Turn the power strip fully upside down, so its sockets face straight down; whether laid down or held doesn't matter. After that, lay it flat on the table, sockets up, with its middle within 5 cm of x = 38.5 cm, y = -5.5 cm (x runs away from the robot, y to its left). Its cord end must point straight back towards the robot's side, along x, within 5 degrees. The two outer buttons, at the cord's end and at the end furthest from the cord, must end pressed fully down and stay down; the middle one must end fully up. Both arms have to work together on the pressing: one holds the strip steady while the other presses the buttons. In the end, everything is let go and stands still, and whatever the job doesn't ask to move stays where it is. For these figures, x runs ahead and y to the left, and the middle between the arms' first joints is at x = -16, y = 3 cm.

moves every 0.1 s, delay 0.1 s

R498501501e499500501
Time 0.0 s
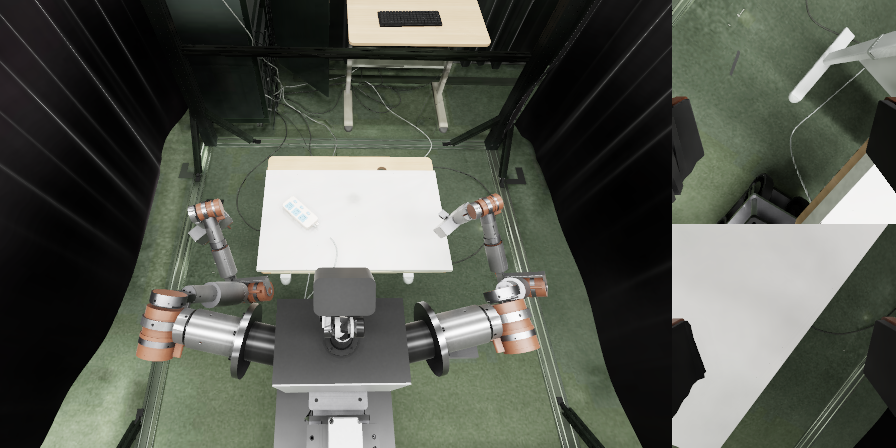C562 R618816414499595532576480561072e656794342 L394820408499597525574484565072e425800340

R494502506501502501500e497500502 L496498500
R484504512503503503500e493501504 L496498500
R475506516504504504500e490501506 L498499500
R466508519504505505500e486500510
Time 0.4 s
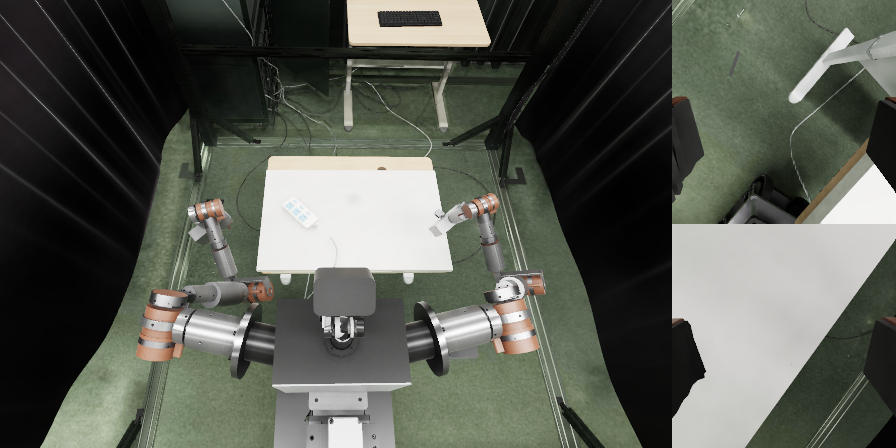C562 R612818417497594534578481559072e654794344 L394820408499597525574484565072e425800340

R459508521504505506500e483500512
R450509522505505506500e481499514
R443508523506505507500e479498515
R436507522507503508500e477497516
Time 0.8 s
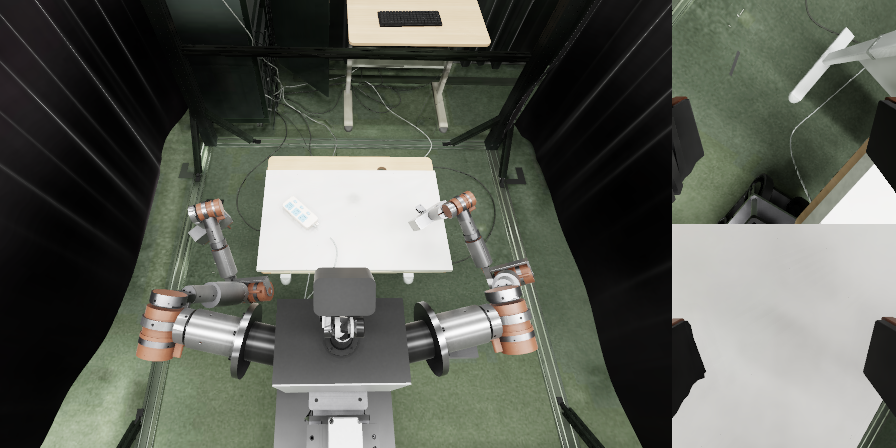C562 R592822426491591540585486551072e646794349 L394820408499597525574484565072e425800340

R431505519508503508500e477495517
R429503516509502508500e476493518
R424501512510500508500e475491519
R423500506510499509500e475489519
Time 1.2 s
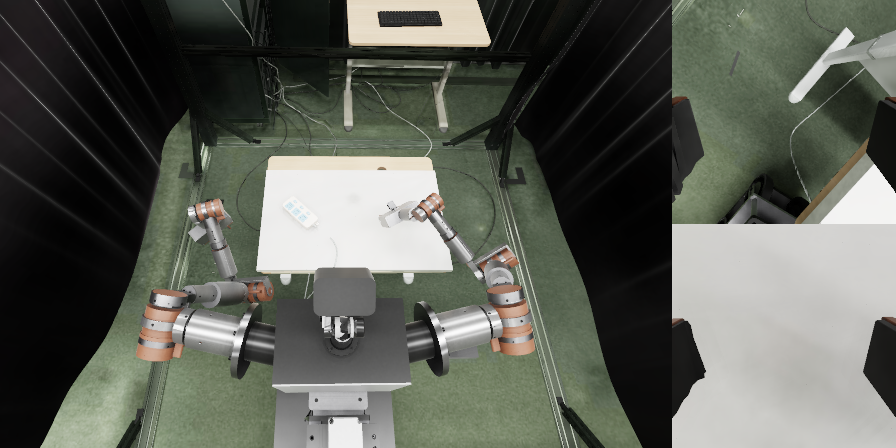C562 R561824433481583552588492547072e636791356 L394820408499597525574484565072e425800340

R425497502510497509500e476488519
R427496498511495508500e476486520
R430495494511494509500e477484519
R434496489510492508500e478483518
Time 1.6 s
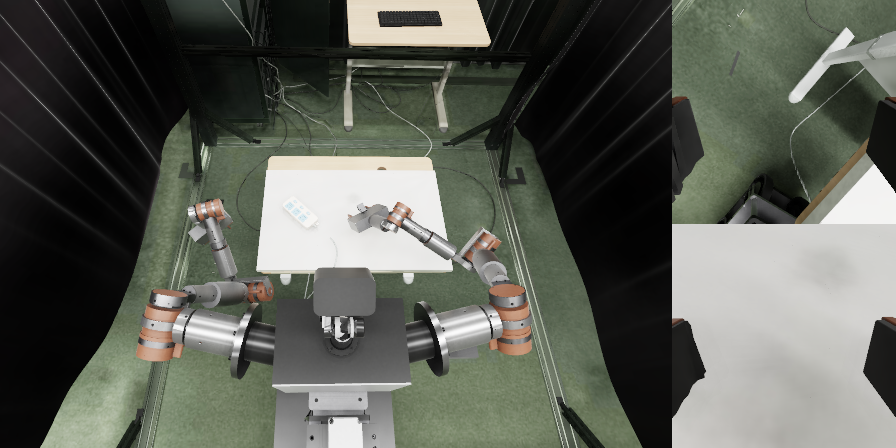C562 R528824433467571562587497550072e625786364 L394820408499597525574484565072e425800340

R441496486509491507500e480483517
R447497484508490507500e482483515
R456499484507490506500e484484513
R463500485506491505500e486484512
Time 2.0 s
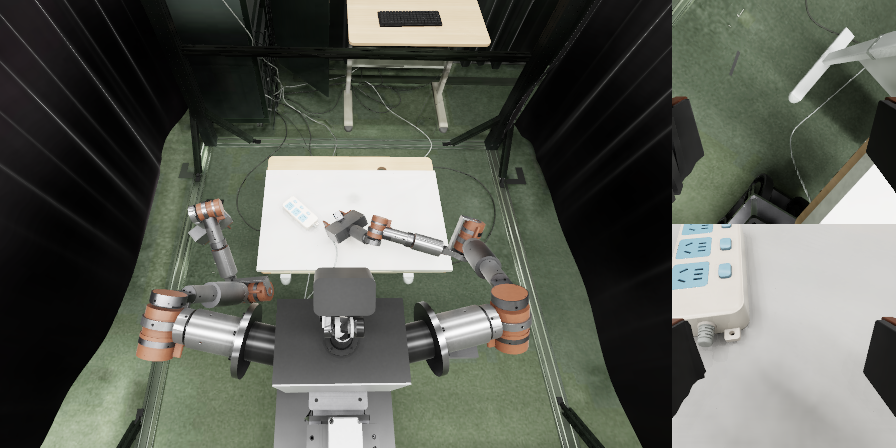C562 R503823426451559564579500561072e616779371 L394820408499597525574484565072e425800340

R471500486505492504500e488486510
R479501489504493503500e491489508
R485502492503495502500e493492505
R492500496502497501500e496496503
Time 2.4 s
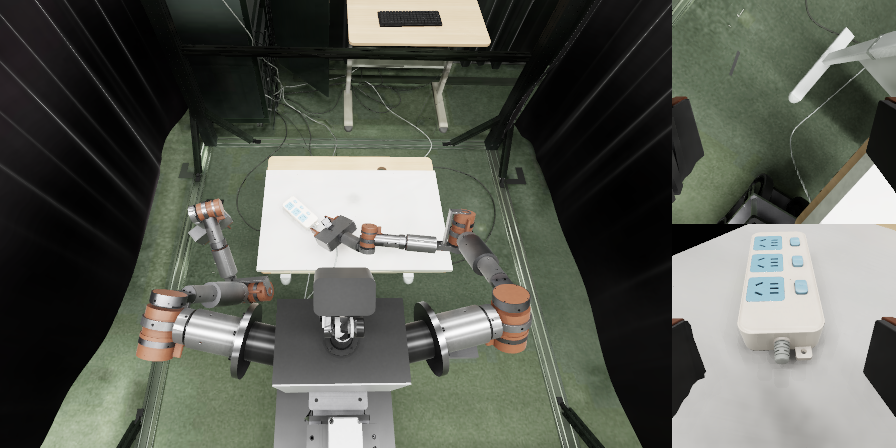C562 R491824420440551562572500569072e612774375 L394820408499597525574484565072e425800340

R498499499e499499501
hold
R501500502
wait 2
R498503506
R496506510
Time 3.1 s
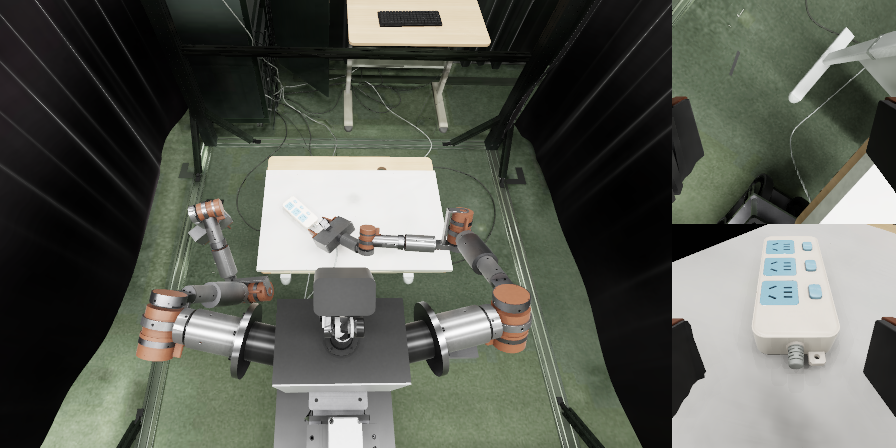C562 R489824419439550561570500571072e611773376 L394820408499597525574484565072e425800340

R497506508
R497506508
R496507510
R497506508
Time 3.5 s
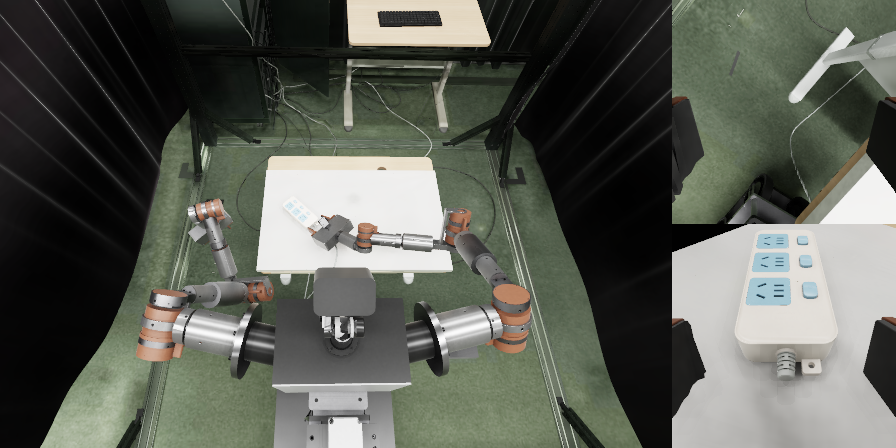C562 R488827423439550561570500571072e609773376 L394820408499597525574484565072e425800340

R495505507
R493506508
R493505507
R493505507
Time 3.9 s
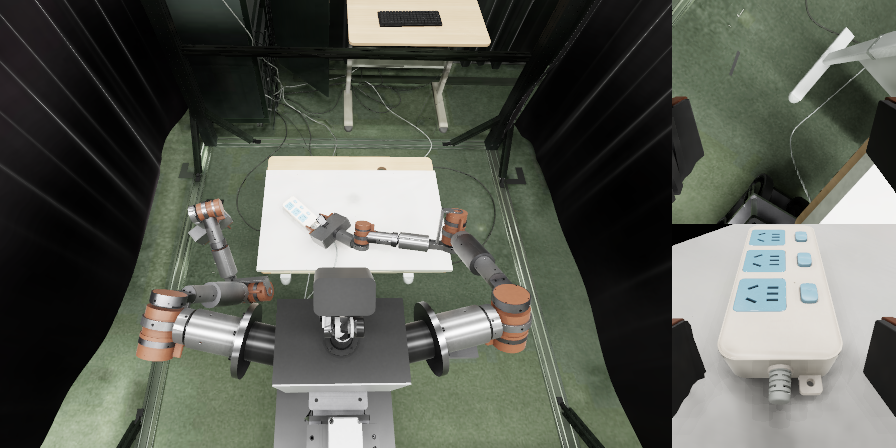C562 R486830426439550561570500571072e605773375 L394820408499597525574484565072e425800340

R492506507
R493506507
R493505507
R493505507
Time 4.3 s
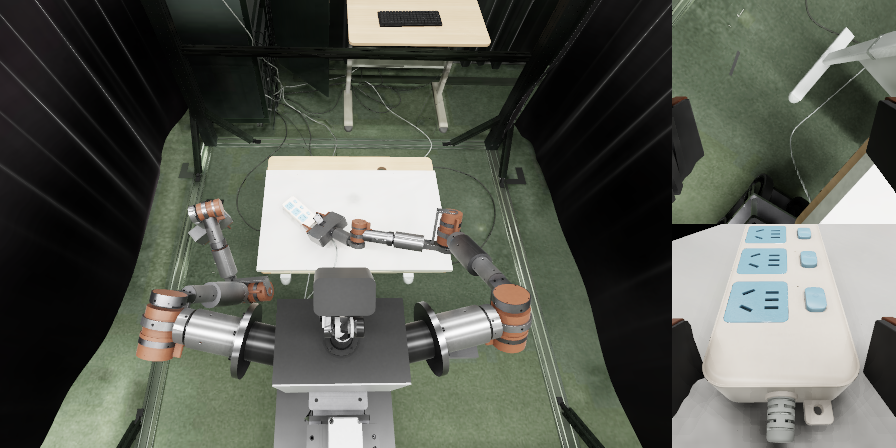C562 R482832429439550561570500571072e601773375 L394820408499597525574484565072e425800340

R494505506
R495505505
R496503504
R497502503
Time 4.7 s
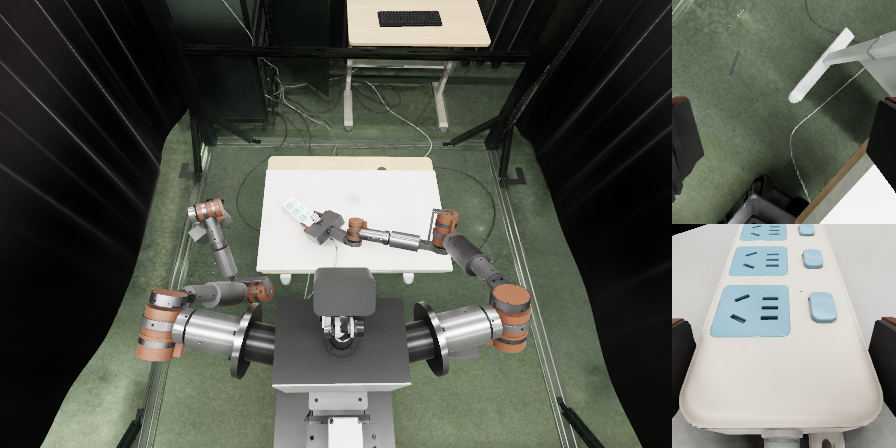C562 R480834432439550561570500571072e598773374 L394820408499597525574484565072e425800340

R498501502500500500479
R500501501500500500479
R500500500500500500480
R500500500500500500480
